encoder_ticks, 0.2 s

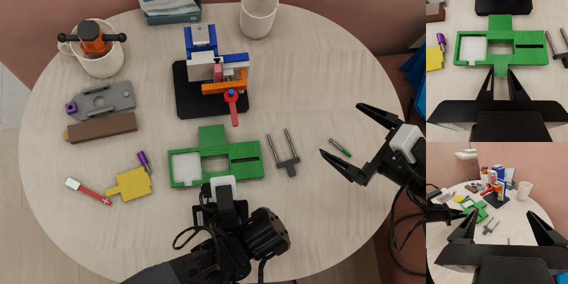R joints -2 104 -21 -68 48 -13, 361 -210 174, 66 73 -20, 74 -67 -1, 96. L joints -63 130 -64 -2 46 -54, 298 6 24, 75 6 -66, 6 -100 -2, 26. Camera 159 26 910, 26 -1 -97, -6 -100 0
2021,3229,1808,1275,2597,1902,96,1333,3525,1315,2030,2570,1437,26

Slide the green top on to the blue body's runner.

2021,3229,1808,1275,2597,1902,97,1333,3438,1322,2086,2574,1441,0
